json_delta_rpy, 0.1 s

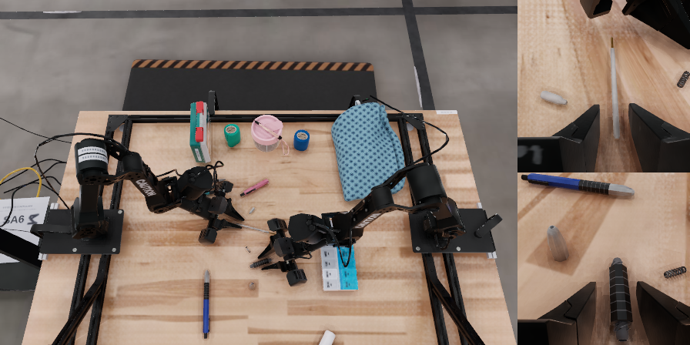R -85 3 16, -27 81 -52, 95 32 1, 27. L 25 74 15, -23 -82 -52, -96 26 2, 19. Camera -305 5 1044, 43 1 -90, 0 -100 -1

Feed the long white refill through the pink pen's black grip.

{"right": {"position": {"x": -0.1, "y": 0.3, "z": -0.6}, "grip": 0.33}, "left": {"position": {"x": 0.2, "y": -0.3, "z": -0.4}, "rotation": {"roll": 0.0, "pitch": 0.0, "yaw": -0.2}, "grip": 0.22}}
